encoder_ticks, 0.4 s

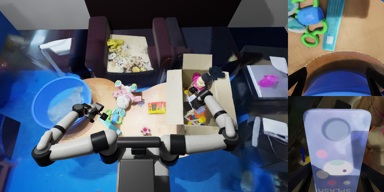R joints -81 84 -81 -106 51 57 -35, 333 -402 229, 11 3 -99, 51 -86 4, 68. L joints -68 102 -79 -129 -16 -10 -61, 273 314 201, 1 0 -100, -87 49 -1, 89. Camera -129 -30 1271, 46 1 -89, -1 -100 -1
1129,3005,1125,843,2628,2701,1650,68,1276,3214,1145,585,1871,1931,1351,89

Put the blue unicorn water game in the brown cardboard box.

1212,2959,1132,891,2732,2699,1782,27,1276,3214,1145,585,1871,1931,1351,89
